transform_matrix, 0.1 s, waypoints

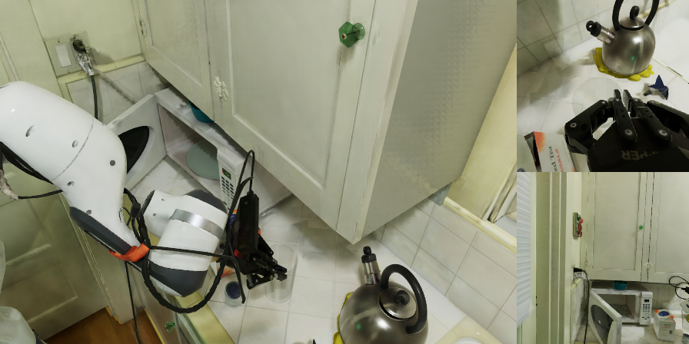R 401 -411 157, 38 -66 -64, -89 -45 -7, 8. Camera -120 -636 944, 67 36 -65, 47 -88 0
matrix: 0.242 -0.893 0.379 0.401 -0.600 -0.445 -0.665 -0.411 0.762 -0.067 -0.644 0.157; gripper: 0.008

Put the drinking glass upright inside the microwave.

matrix: 0.245 -0.892 0.380 0.398 -0.601 -0.447 -0.662 -0.408 0.760 -0.066 -0.646 0.166; gripper: 0.000
